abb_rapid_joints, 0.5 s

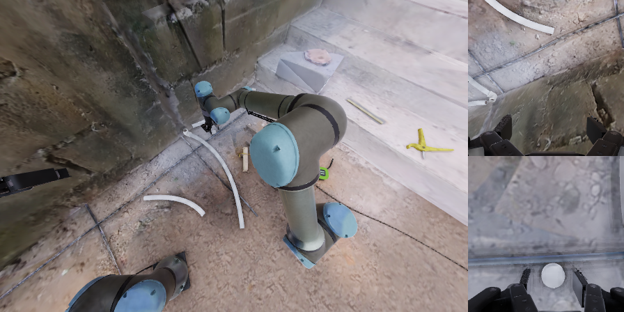R joints 105 -49 80 -121 -91 -4, 657 -42 36, 0 0 -100, -34 94 0, 52. L joints 71 -127 111 -103 -82 -15, 373 403 441, 50 -1 -87, 2 100 0, 87. Camera 150 0 753, 37 -13 -92, -34 -94 0
T_ROB_R: MoveAbsJ [104.8,-49.1,80.0,-121.4,-90.5,-4.3], vmax, fine, tool0;
T_ROB_R: g_MoveTo 52.0;
T_ROB_L: MoveAbsJ [71.3,-127.1,111.0,-103.3,-82.1,-14.7], vmax, fine, tool0;
T_ROB_L: g_MoveTo 87.4;

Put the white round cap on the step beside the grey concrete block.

T_ROB_R: MoveAbsJ [105.0,-48.6,80.3,-122.1,-90.5,-4.3], vmax, fine, tool0;
T_ROB_R: g_MoveTo 52.5;
